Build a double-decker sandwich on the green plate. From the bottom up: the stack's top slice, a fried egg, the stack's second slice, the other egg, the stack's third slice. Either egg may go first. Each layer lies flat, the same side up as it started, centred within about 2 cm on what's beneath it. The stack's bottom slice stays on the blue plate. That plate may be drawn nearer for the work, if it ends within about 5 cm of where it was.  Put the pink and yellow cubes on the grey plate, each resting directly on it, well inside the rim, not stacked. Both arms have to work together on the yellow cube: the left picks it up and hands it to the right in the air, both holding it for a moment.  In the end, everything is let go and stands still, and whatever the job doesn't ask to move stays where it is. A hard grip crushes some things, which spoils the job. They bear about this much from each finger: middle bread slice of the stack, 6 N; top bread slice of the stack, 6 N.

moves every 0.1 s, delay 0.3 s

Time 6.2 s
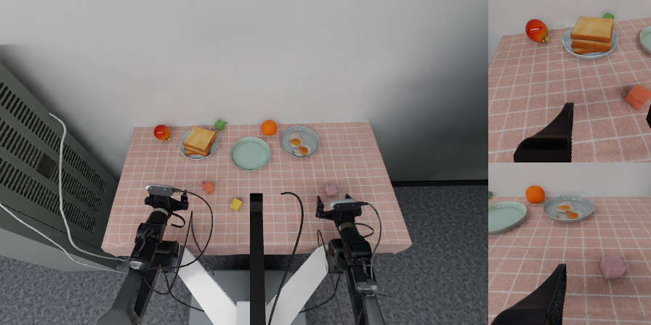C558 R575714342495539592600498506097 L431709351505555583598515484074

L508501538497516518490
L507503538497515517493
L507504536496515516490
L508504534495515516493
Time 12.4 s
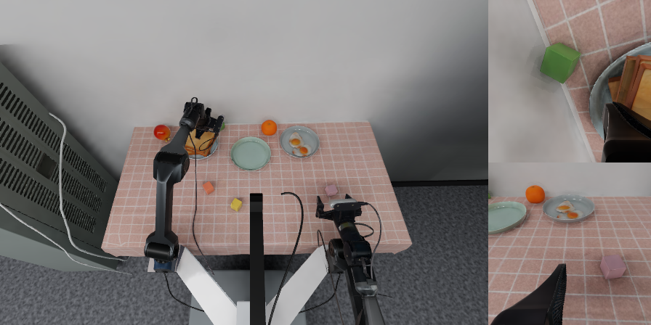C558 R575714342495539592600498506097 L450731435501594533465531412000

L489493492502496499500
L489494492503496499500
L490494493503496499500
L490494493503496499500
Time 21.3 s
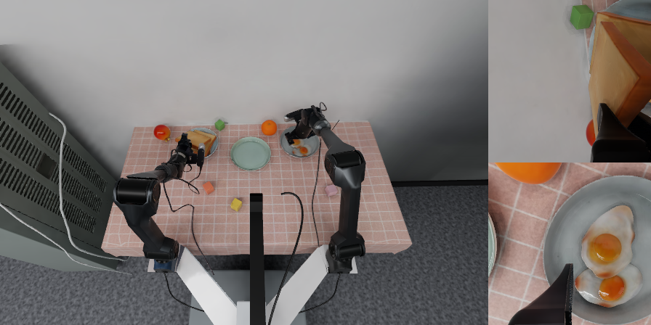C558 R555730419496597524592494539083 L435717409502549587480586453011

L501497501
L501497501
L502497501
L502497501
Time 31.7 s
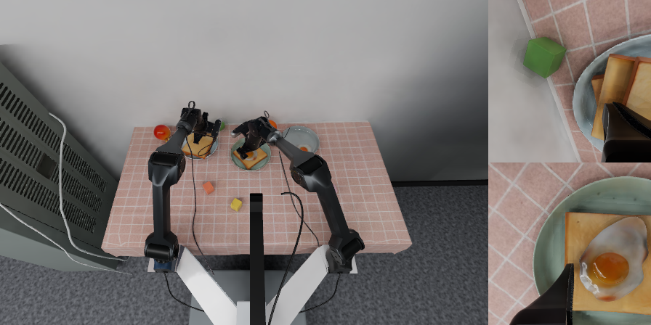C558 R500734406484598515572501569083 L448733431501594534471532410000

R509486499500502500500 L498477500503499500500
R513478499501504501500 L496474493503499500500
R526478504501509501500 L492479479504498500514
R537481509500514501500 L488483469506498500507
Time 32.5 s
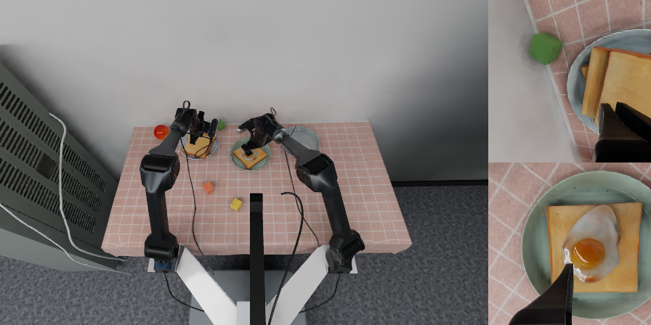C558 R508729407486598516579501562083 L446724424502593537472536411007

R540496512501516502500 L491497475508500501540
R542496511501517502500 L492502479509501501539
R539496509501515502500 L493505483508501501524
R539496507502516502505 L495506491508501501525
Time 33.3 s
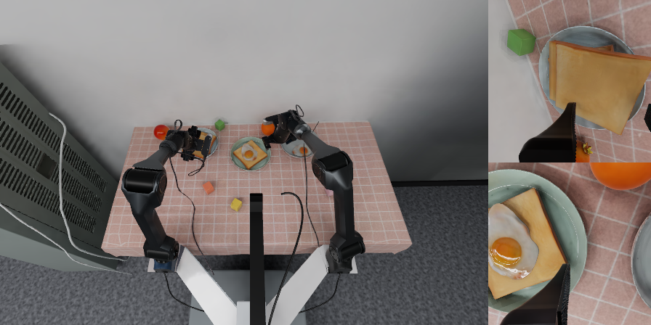C558 R533730412490598520595503530092 L441725407502588547473546415081

R538497501502515501500 L500498503
R534497500502514501505 L500498502
R529497499502512501505 L500498502
R524497499502510501500 L500498502
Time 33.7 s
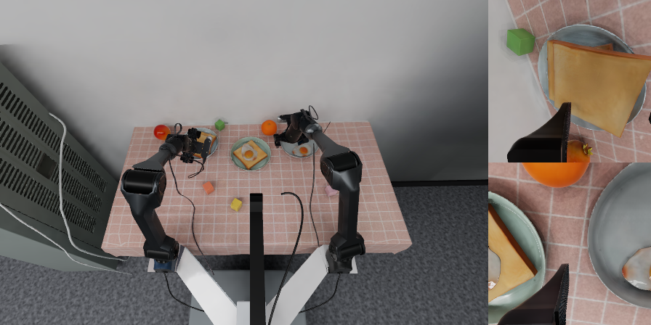C558 R546730412493597521599504512092 L440726407502587550472548417082

R520496500502508501500 L500498502
R516496500501506501500
R513496500501505501500
R512497499501504500500
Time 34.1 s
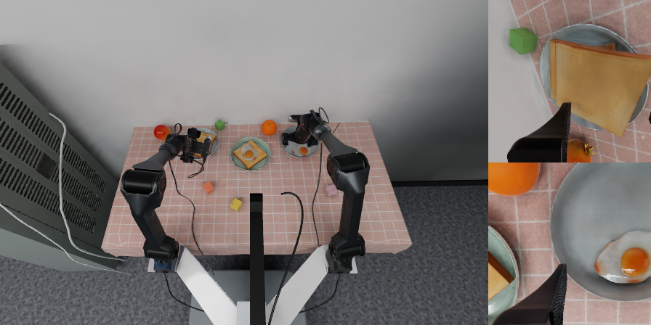C558 R553730412495597523600505501096 L440725408502586551473549417082

R511497499501505500500
R511497499501505501500
R512497500502505501500
R509496500502503500500
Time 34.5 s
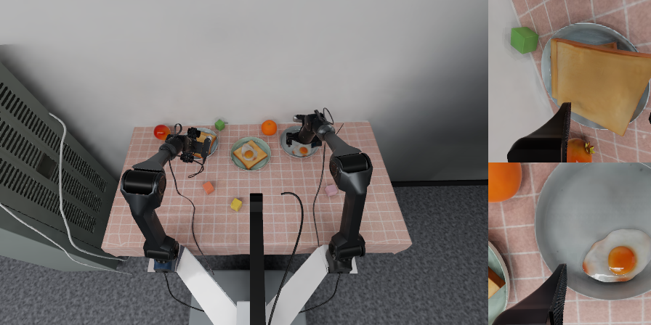C558 R557730411496597523600505496096 L440725408502586551473550418082

R505496500
R503496500
R503496501
R502496501
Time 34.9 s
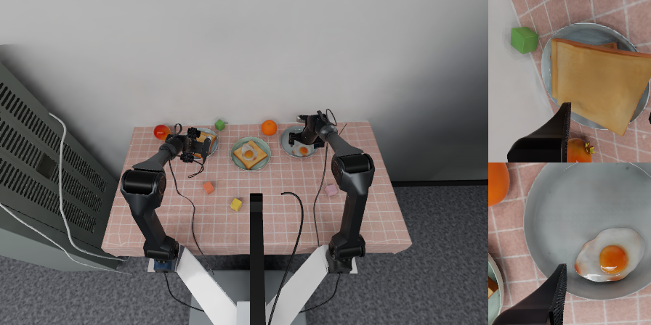C558 R560730411496597524600505492096 L440725408502586551473550418082

R502496501
R502497501
R502498500
hold
hold
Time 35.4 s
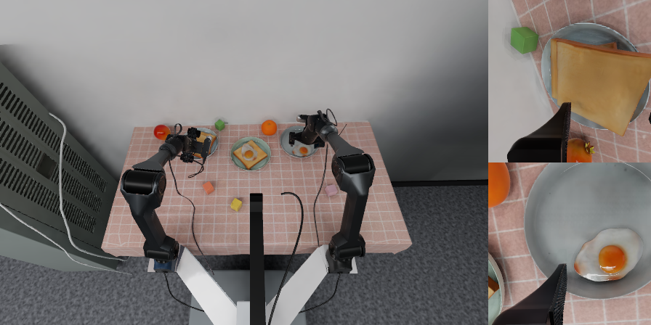C558 R560730411497597525600505492096 L440725408502586551473550418082

hold
hold
L497501499502500500490
L494502498503500500490
L492508500505500501488
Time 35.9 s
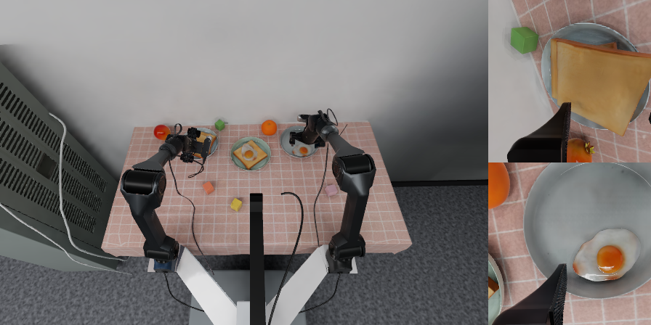C558 R560729411497597525600505492096 L440725408502586551473550418082

L490513503506500502493
L494517508505500501500
L497520511
L499522512
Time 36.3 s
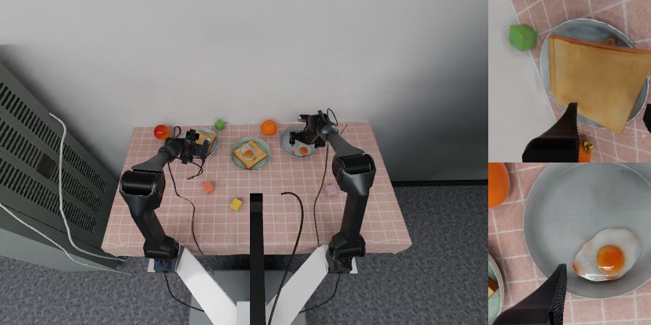C558 R560729411497597525600505492096 L439727408501584554472553420069

L499521511
L499515510
L499510510
L500506507
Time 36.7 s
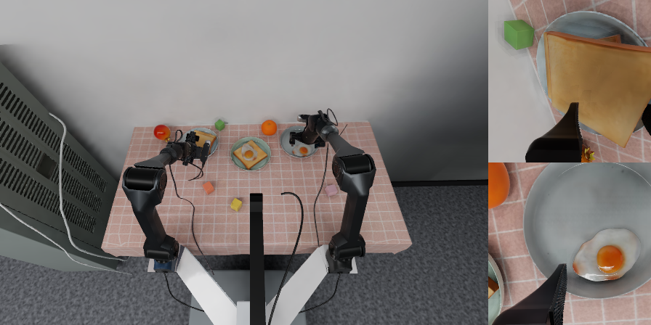C558 R560729411497597525600505492096 L438733410501582557472555421067

L500504505
L499501502501500500490
L498500500502500499490
L497497497506499499479
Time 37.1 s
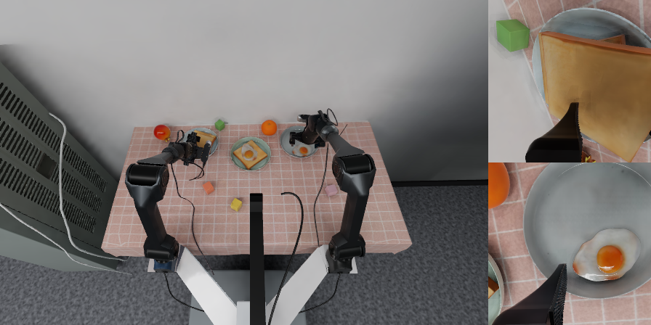C558 R560729411497597525600505492096 L438735412501582557471555422067

L496494494509499499483
L496491495514497497480
L496490497518497496487
L497486500521497494486
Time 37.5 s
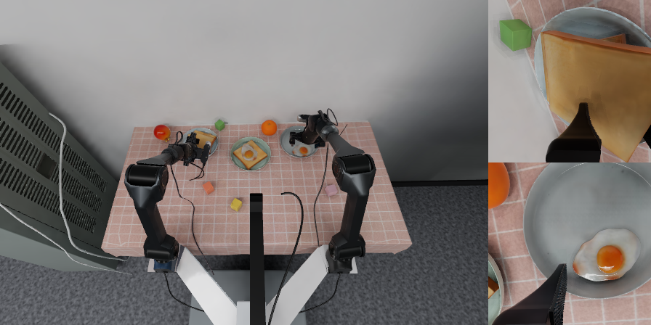C558 R560729411497597525600505492096 L438734412501580560472558424046

L498484501522497494491
L499481503521497494490
L499481504519498495493
L499484504514498496492
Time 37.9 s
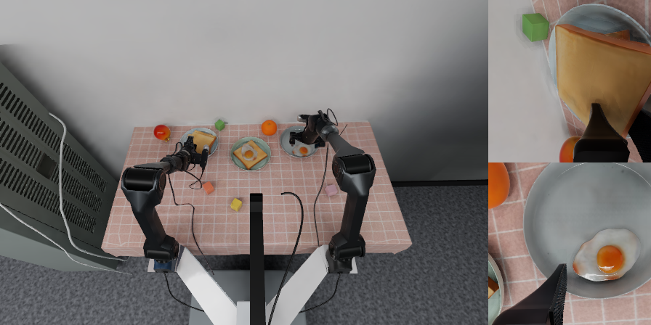C558 R560729411497597525600505492096 L437732410502567575477573436025

L498488503509498497495
L498490502504498498495
L498491501
L498486500
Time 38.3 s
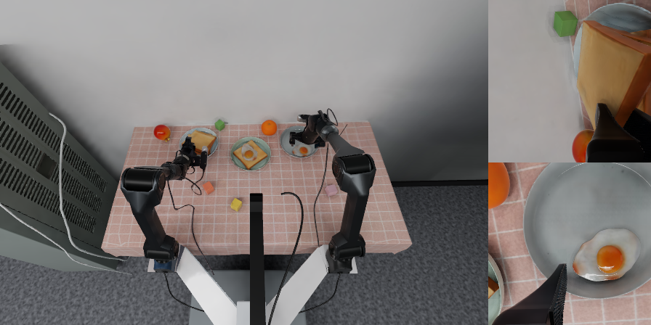C558 R560729411497597525600505492096 L437726411504550586481585451013

L498482500
L498482500
L498483501
L498489502
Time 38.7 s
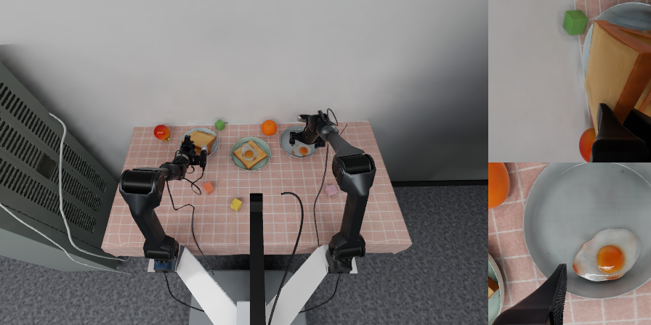C558 R560729411497597525600505492096 L437722411504549587481586453011

L498494502
L499498502
L499498502
L499498502
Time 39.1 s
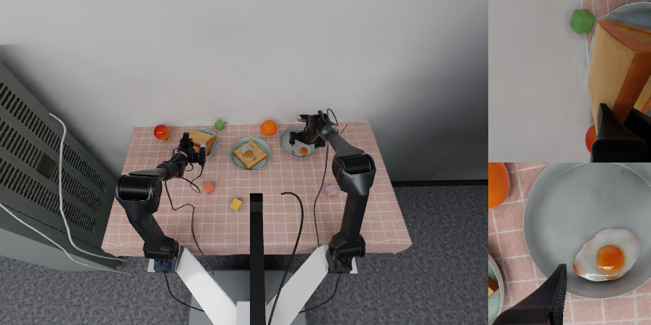C558 R560729411497597525600505492096 L437718410504549587482586452011

L498498502
L499498502
L499499501
hold
hold
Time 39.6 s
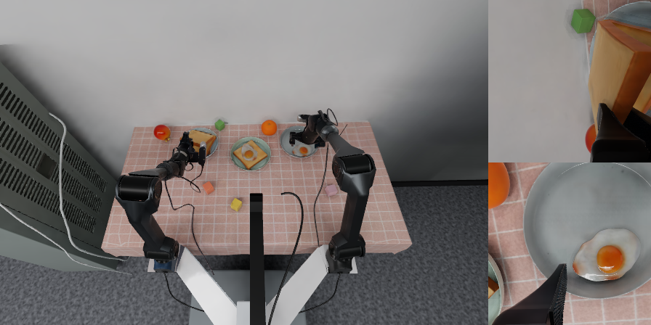C558 R560729411497597525600505492096 L437718411504549587482586452011

hold
R500504501497501500500 L508500500500502500500
R500507502494501500500 L516500499500504500500
R500513503490502499500 L528499498500507500500
R501520502486503499500 L540500497500510500500
R500522500485503499500 L543500497500511500500
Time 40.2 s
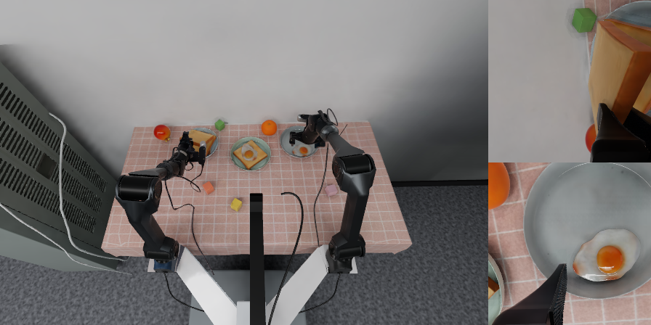C558 R560729411497597525599505491096 L437718411504549587483586452011

R501522498486503499500 L544500497500511500500
R500521497488502499500 L545501496499511500500
R500520497489502499500 L546503496499511501500
R499515497491502500500 L534505496499508501500
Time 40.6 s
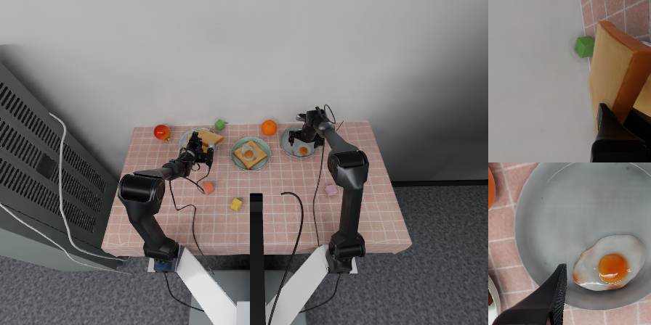C558 R561734414499599513599503488096 L451717410514548586478587455011

R499513496493501500500 L533507496499508501500
R499513496495501500500 L537507496499510501500
R499514497496500500500 L544507496499511501500
R499511497496500500500 L534507496499509501500
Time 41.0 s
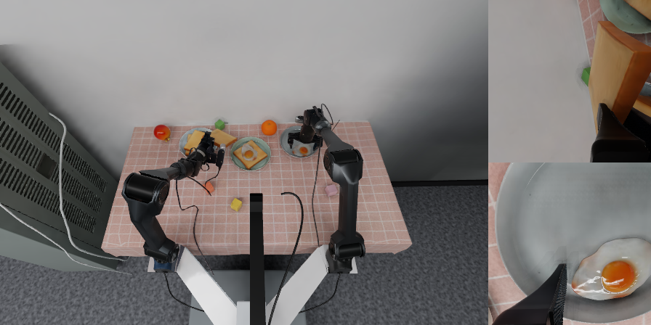C558 R561739414500600506599501487096 L462716409522548585475587457011

R499509498497500501500 L535509495499509502500
R499509497497500501500 L539511495499510502500
R499510497497500501500 L545512495499511502500
R499510497497501500500 L534510495500509502500
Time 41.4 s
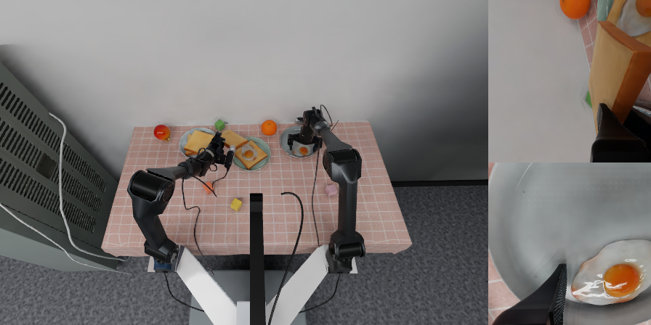C558 R561741413500600504599500486096 L474716409531548582472587460011

R499510496496501500500 L533514495500508502500
R499510496496500500500 L536518495500509502500
R499510496496500500500 L532516496500508502500
R499509496497500501492 L522515497501506501500
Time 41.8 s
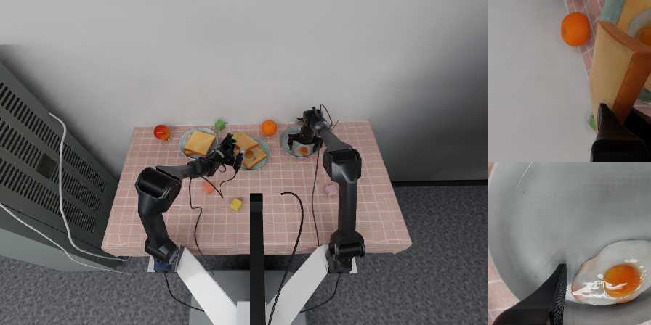C558 R561741413500600504599500486096 L485718408537548579468587462011

R499509496497500501492 L514514498501504501500
R499508497497500501486 L509514498499504503507
R498507496497500500490 L506513498497503505507
R498507496497500500495 L504514496493503509515
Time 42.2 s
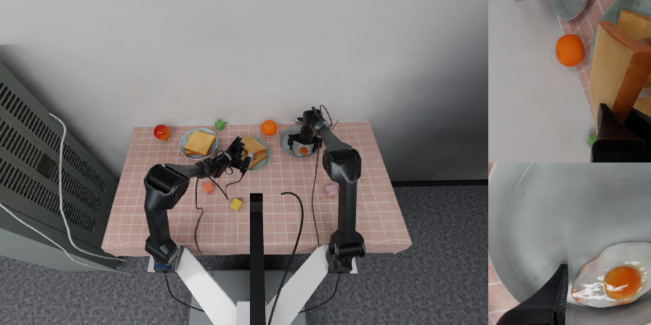C558 R561741414500600504599500486089 L493723407542550576465586463011

R498507496 L502519494489504512512
R499505497 L500522493487504514513
R499503497 L499523493486504514509
R499498497500500500500 L497522491488504512508
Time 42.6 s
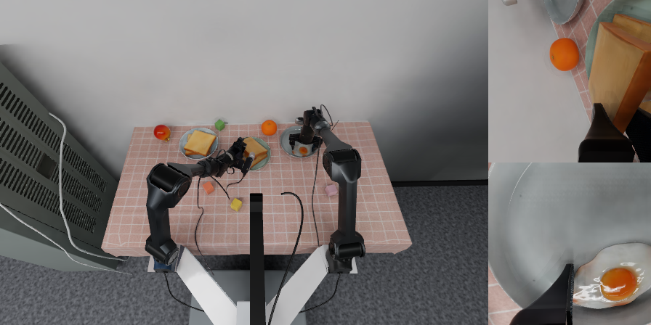C558 R561741414500600504599500486082 L494726406540556572460582459028

R499494497 L495520489489503510500
R499485498502500500500 L490508486492502507500
R500476498504500499500 L486496485495501505500
R500468498506500499500 L476487488497498504500
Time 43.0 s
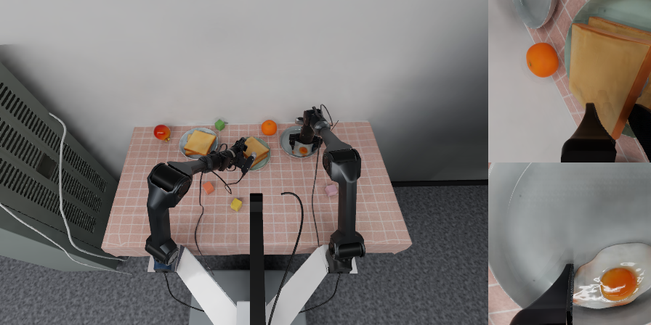C558 R561741414500600503599500486082 L493730405535568564451572450038

R499460500508500499500 L467484491497496504500
R499463503508500499500 L470492494497496504500
R499468503507500499500 L467501497497495504506
R500474502506499499500 L462509500496494504506
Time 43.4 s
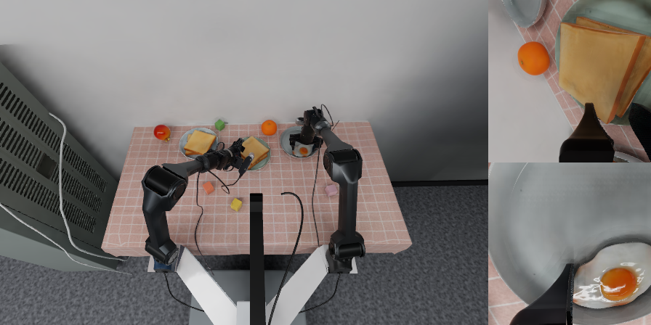C558 R561739412500600504599500485082 L489726402532573561449567446039

R501476502505499498500 L456512502495492505500
R502478502505499498500 L468510501496495504500
R501480502505499499500 L469509501496494503505
R501481502505500499500 L464510502496494504505
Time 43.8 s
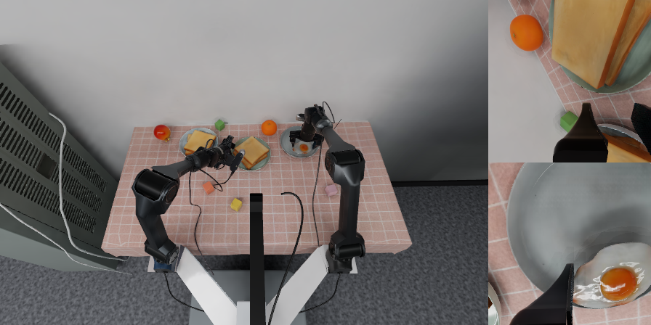C558 R561734413500600507599501485082 L476725403524575561453564440044

R501482503504500499500 L459512502495492504500
R501482503504500499500 L467511501495494503500
R501482503504499499500 L471511500495494503500
R501484503504499499500 L473510500496495503500
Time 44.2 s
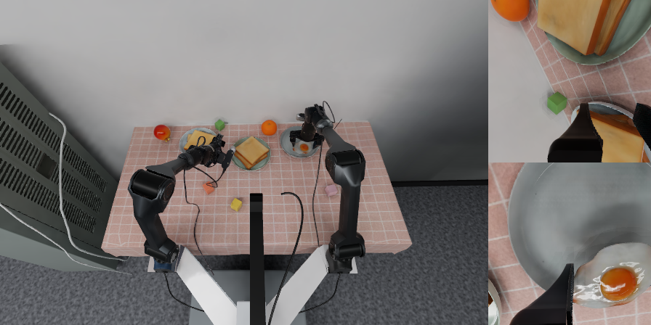C558 R561733412500600507599501485082 L464726405517577561458562434049

R500489503503500499500 L474510500496495503500
R500494502 L476510500496496503500
R500498501 L480510500497497502500
L485509500497498502500
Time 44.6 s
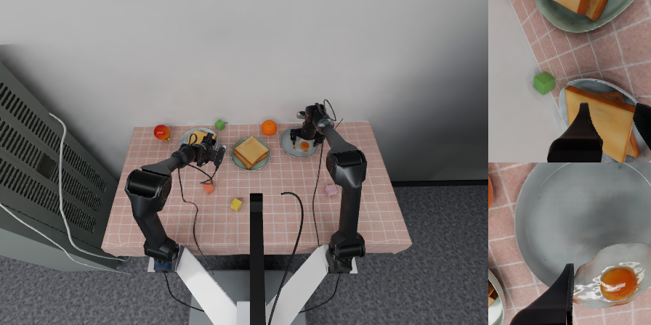C558 R561729413501599511599501485082 L455727406511579560463559428049

L488510500497499502505
L490510499497499502505
L490510499497500502500
L490509499497499502500
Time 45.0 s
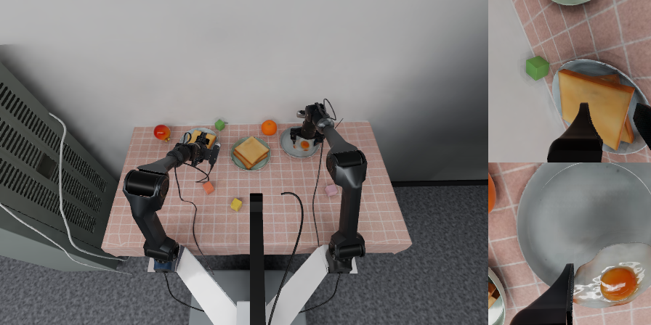C558 R561729413501599511599500485082 L450727407508580559466558426051

L490509499497499502500
L493509499497500502500
L495509498497501502500
L497508498498501502500
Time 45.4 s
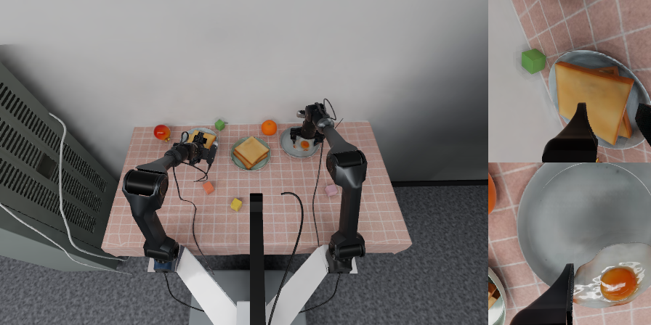C558 R561729413501599511599500485082 L447728407507581559467557425053

L499508498498502502500
L499508498
L499508498498501502500
L499506498
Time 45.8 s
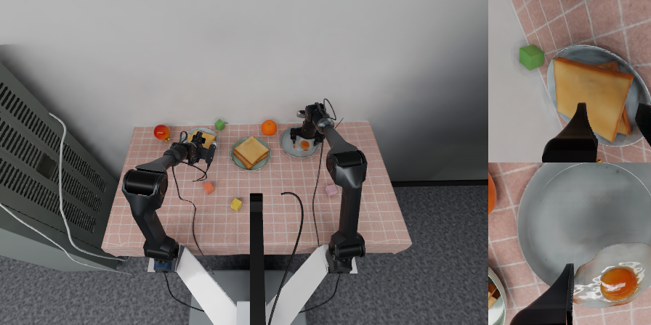C558 R561729413501599511599500485082 L446728408506581558468557424053

L500504498
L500502499
L500502499
hold
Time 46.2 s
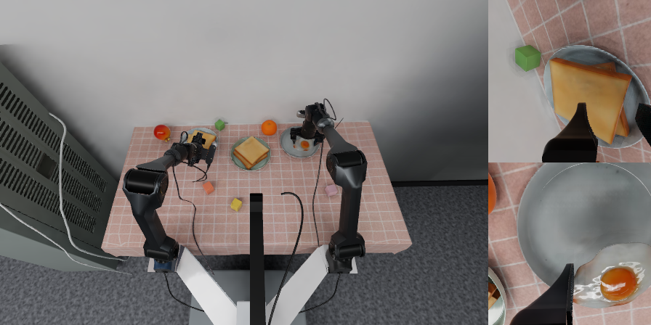C558 R561729413501599511599500485082 L446730407505582558467556424053

hold
hold
R493499500500497500500 L501504501500500499496
R486499500501495500500 L502506504500499499500
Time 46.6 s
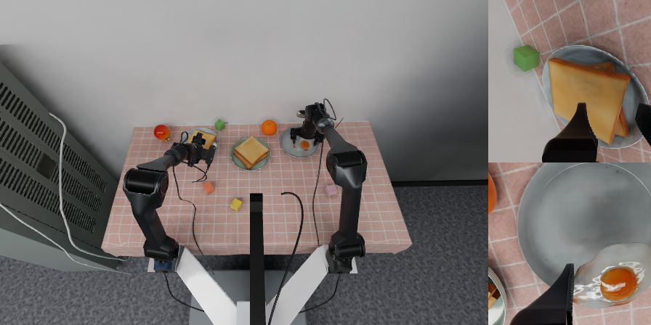C558 R561729413501599511599500485082 L446730407505582557467555424053

R472497499502491500500 L503511507500499498494
R462496498502488500500 L504512511501497497500
R463496498502487500500 L504509514502498498500
R461496498503486500500 L504507514502498498500
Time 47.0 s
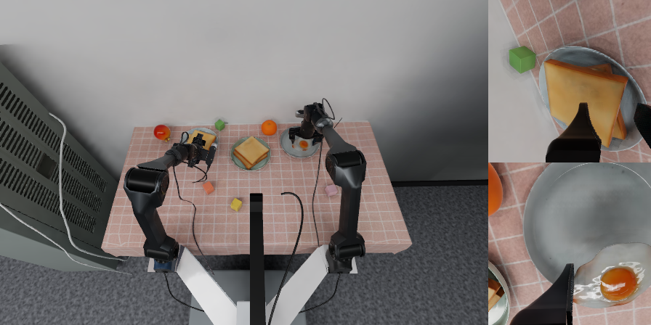C558 R557728413501599512599500488082 L446733407505583555467553422048

R460497498503486500500 L504507512
R458497498504486500500 L504508511
R456497500504485500500 L503507509
R456498500505485500500 L503506507
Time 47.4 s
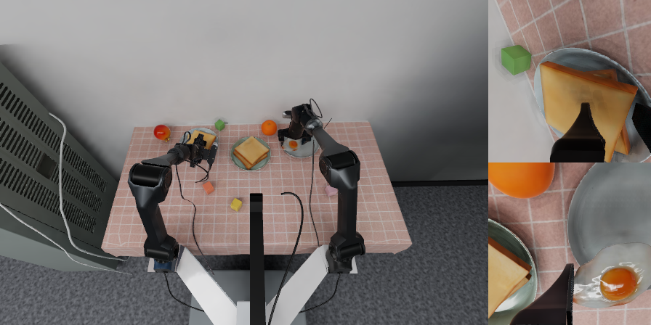C558 R544726412499599514600501502082 L446737410505583555470554421047

R456500501505486500500 L503505505
R456505500504488500500 L503504503
R455507501504490501500 L502504502
R456508501503491501500 L502504501
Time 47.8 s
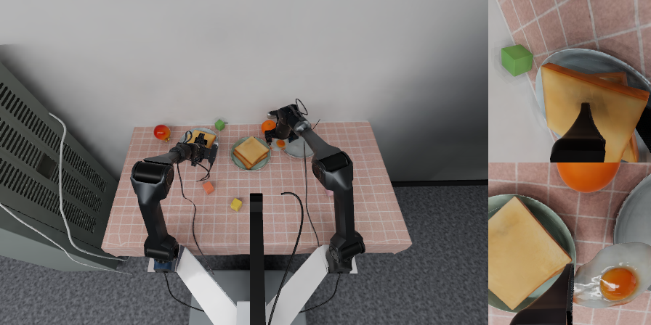C558 R531723411496598519599501516082 L446738412505583556471555422046

R456512501503494501500 L502503500503500499492
R456515500502497501500 L502502499504500499492
R463516499 L501500498505500499500
R472518498 L500496497508499497487
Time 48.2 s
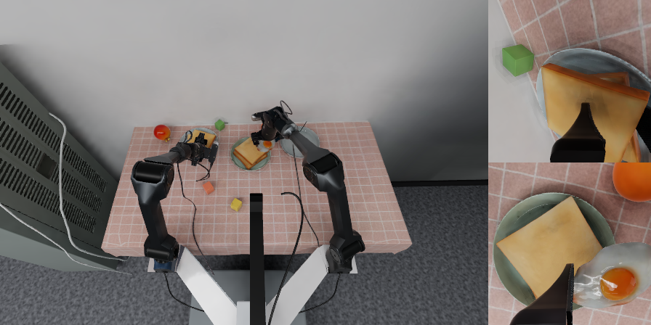C558 R515723411492597523596501529082 L447738413505582557471556422043

R480520497 L500492495512499496487
R489520498497501498500 L500486496517498495486
R496518499497500498500 L500480499520499494491
R500514499497500499500 L500475502521498494489
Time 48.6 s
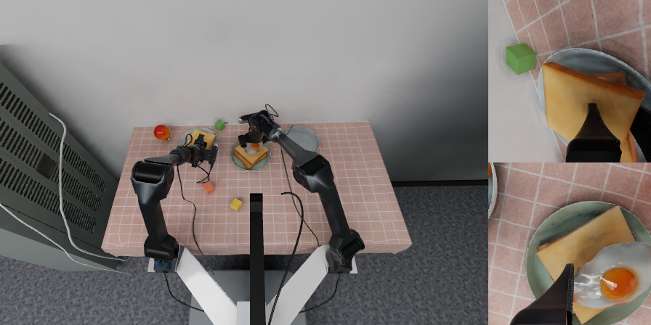C558 R504726410491596525596501529082 L446739412506578563473562426028

R501510500 L500472504521498494492
R501508500499500499516 L501471506518498495491
R501508500499500499516 L500473506515498495493
R501509500498500499509 L499475505511498496495
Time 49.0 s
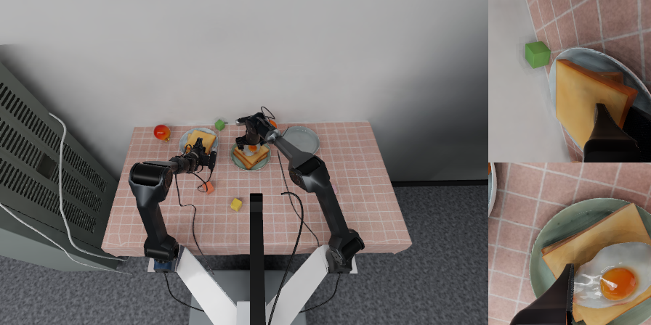C558 R502729410492597523596501529082 L447736411509566575476574437017

R501509500 L499478503507498497500
R501503499499500500500 L498474502505499498500
R502496498501500500500 L498469501503499499500
R508485497502500500500 L498463500
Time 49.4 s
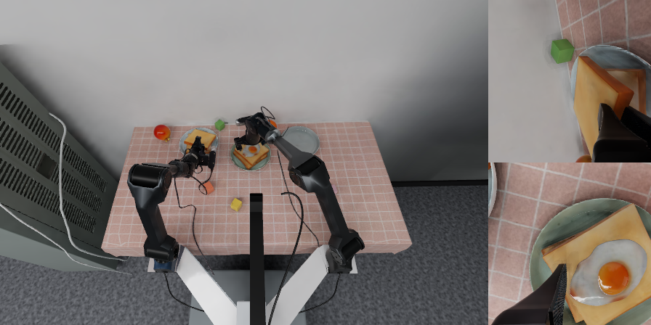C558 R502729410492597523596501529096 L447730413511555583480583448009

R513476497504500501500 L499458501
R524473499505500501500 L499463502
R534475501505500501500 L499471502
R535482503504500500500 L499479501
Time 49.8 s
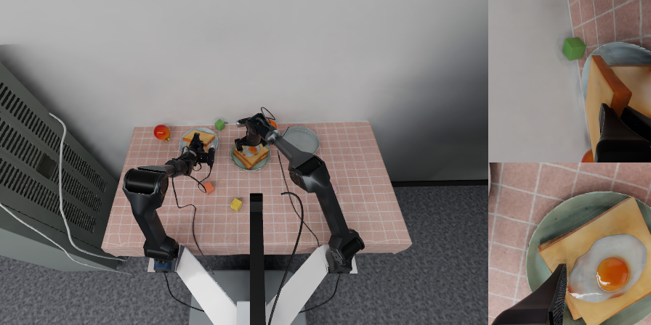C558 R504729409493597522596500529096 L447722412511554583480584449007

R537487502503500499494 L499484501
R539489500502499499494 L499486502503499499500
R541490498 L500487502503499499500
R542490496502499499495 L500488503503500499500
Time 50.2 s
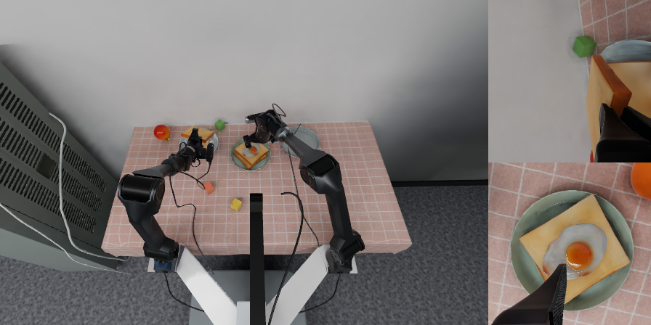C558 R514722408494597525596499528095 L447716412511554583481583448007

R542491493501500500495 L499487503503500500500
R540492491 L499487503503499499500
R539493488501500500494 L500490502
R538494486501499500495 L499494501
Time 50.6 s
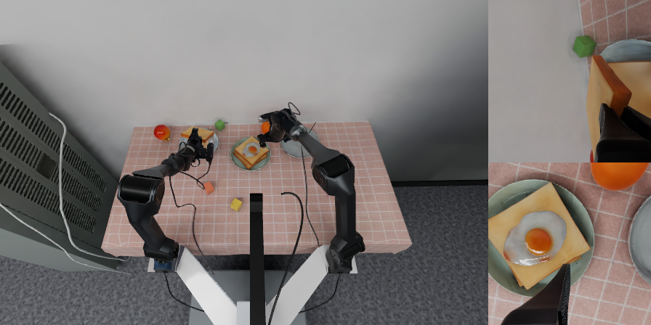C558 R528719407496597525596497528088 L447716412511554583481583448007

R537495485 L499497501
R537496482502500500494
R536497480502500500494
R535498479
